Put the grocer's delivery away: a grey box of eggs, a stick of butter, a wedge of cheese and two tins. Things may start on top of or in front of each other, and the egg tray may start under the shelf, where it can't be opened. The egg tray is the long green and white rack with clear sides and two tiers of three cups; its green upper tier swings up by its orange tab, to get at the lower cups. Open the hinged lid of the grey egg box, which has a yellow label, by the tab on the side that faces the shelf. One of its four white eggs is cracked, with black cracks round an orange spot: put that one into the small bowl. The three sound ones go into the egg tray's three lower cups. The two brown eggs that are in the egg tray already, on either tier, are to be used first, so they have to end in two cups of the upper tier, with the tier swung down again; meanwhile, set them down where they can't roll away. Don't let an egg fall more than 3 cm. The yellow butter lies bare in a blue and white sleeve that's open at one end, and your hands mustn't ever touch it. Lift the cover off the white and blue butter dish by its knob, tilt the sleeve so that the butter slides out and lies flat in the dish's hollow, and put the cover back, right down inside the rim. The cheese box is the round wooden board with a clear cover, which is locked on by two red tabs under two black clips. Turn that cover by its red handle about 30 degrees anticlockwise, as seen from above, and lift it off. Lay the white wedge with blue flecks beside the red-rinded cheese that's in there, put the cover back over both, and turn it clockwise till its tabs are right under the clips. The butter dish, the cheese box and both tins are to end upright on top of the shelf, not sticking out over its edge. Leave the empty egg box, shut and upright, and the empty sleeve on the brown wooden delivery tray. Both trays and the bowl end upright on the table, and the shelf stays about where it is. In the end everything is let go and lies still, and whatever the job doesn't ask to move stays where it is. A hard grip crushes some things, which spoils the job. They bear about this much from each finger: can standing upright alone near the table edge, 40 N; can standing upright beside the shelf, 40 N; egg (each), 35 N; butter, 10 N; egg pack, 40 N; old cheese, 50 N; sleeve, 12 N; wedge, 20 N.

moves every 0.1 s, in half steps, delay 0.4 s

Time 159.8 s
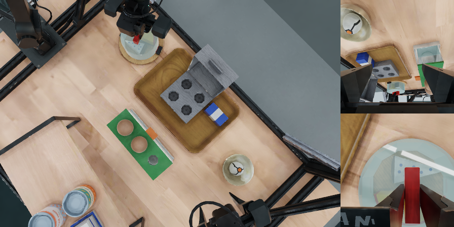C586 R472664320485594468411501545014 L527641201477587544410499457080

R499492501
R499478501
R500472500
R500472500
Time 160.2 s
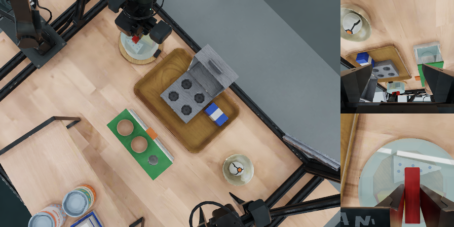C586 R472664320480594472419501559014 L527641201477587544410499457080

R499484501
R500494500
hold
hold
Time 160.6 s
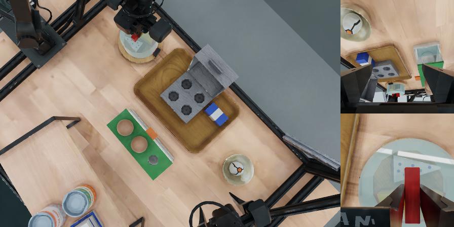C586 R472660321479594473420500560014 L527641201477587544410499457080

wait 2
R491482486499494499490
R486468472499490499490
R472444446500484497490
R460430429499480499490
R455422418497478497490
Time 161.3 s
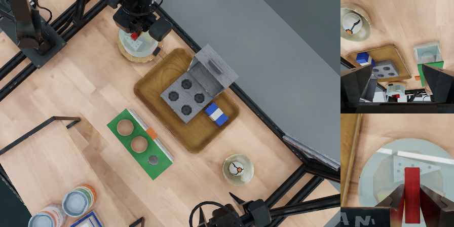C586 R472658321480594473420500559014 L527641201477587544410499457080

R453422417496476496490
R452424415497476497490
R452426412497476497490
R449430410496476499490
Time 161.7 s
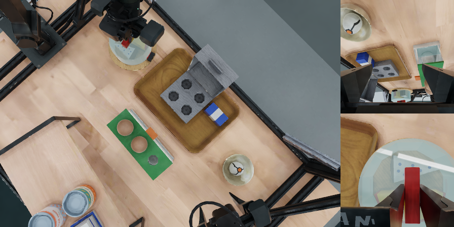C586 R466647309485594470413502550014 L527641201477587544410499457080

R449432410496476499490
R446434407496478501490
R446436407496478501490
R446442404497478503490
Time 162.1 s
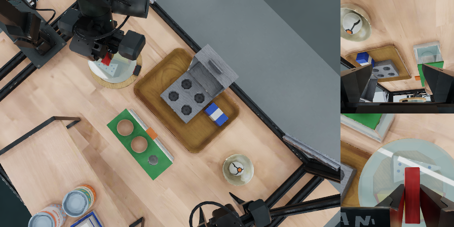C586 R456632292492594466406505535014 L527641201477587544410499457080

R446446404497478503490
R445452403497478503490
R443456401499478504490
R442464397499478504490
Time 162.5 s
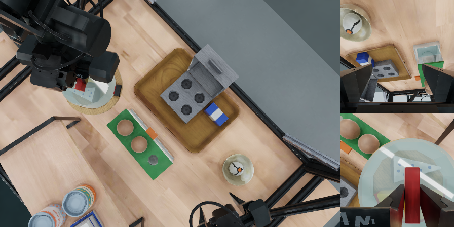C586 R446619272497593463402505520014 L527641201477587544410499457080

R440472395500478503490
R443490395501478504490
R443500395501478504490
R450524408503480503490
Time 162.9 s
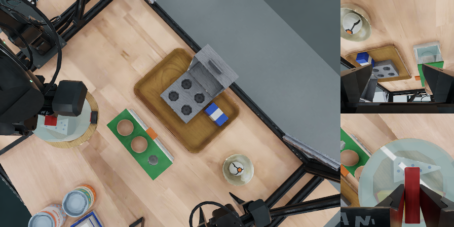C586 R436610255501593462400503506014 L527641201477587544410499457080

R456540422503484500490
R472560446503486500490
R483570463501486501490
R493564482501488501490
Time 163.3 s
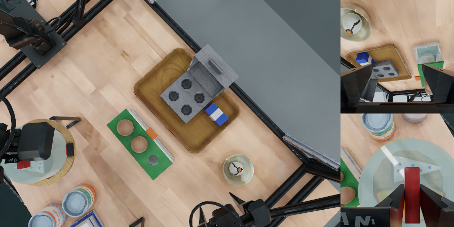C586 R422608231504593464401500490014 L527641201477587544410499457080

R497552492500494500490
R501534499
R500522497
R501508499
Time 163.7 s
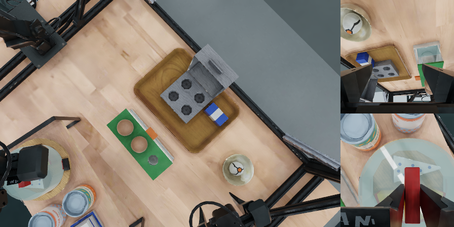C586 R417621221507594467402500480014 L527641201477587544410499457080

hold
hold
hold
hold
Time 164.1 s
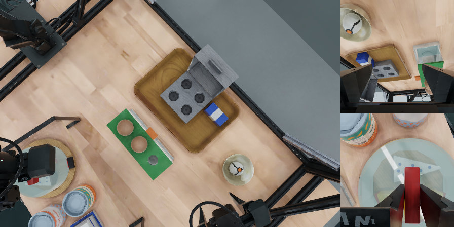C586 R416627221507594467402500478014 L527641201477587544410499457080

R500502500
R500508500
R500504500501498501527
R500502500500500500527
R500502500500500500522
R500504500501500499505
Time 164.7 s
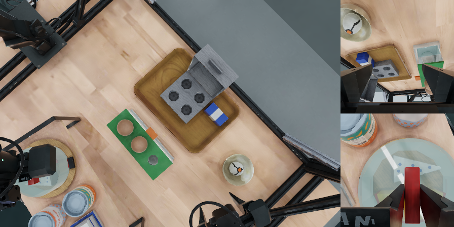C586 R416627221508594466402500478014 L527641201477587544410499457080

hold
hold
R500504500
R501478501
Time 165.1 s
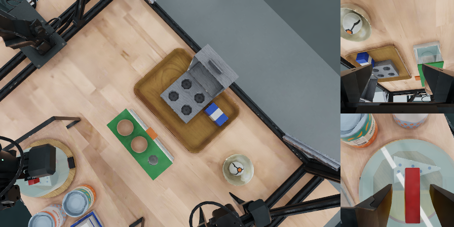C586 R416627220508594466402500478039 L527641201477587544410499457080

R501456501
R508442506499490499500
R513442510499482496500
R541452524497468492500
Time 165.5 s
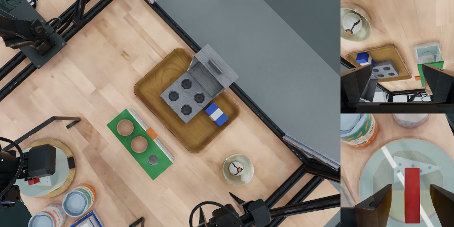C586 R416627220508594467402501478039 L527641201477587544410499457080

R567460535497462486500
R595478549494450483500
R606486558493446482500
R615502563493442482524
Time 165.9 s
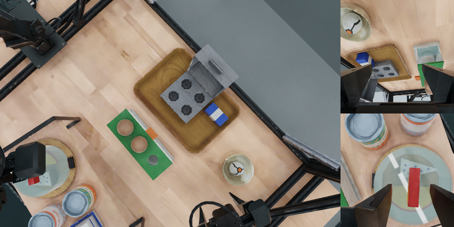C586 R419616222513593467405502470039 L527641201477587544410499457080

R615508563494444480524
R613514562494444480515
R613514562494442480500
R612518563493442482500
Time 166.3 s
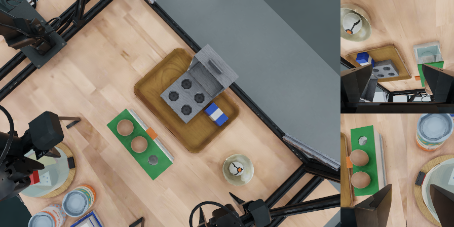C586 R435612230532590470418510443039 L527641201477587544410499457080

R612520563493442482500
R612524563494444480500
R609526563494444480500
R609526563494442480500
